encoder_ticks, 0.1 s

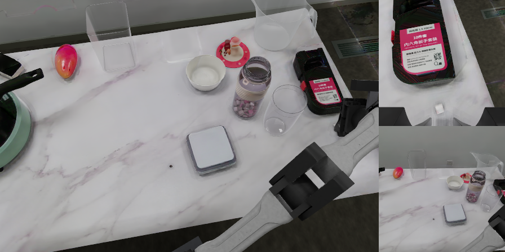R joints -84 151 141 -57 -30 -46, 115 -560 24, 53 -29 -79, -51 -86 -3, 32. Camera -7 -1 804, 39 -22 -89, -49 -87 0
1089,3765,3654,1402,1704,1519,32

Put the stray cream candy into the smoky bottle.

1105,3767,3649,1417,1707,1508,33
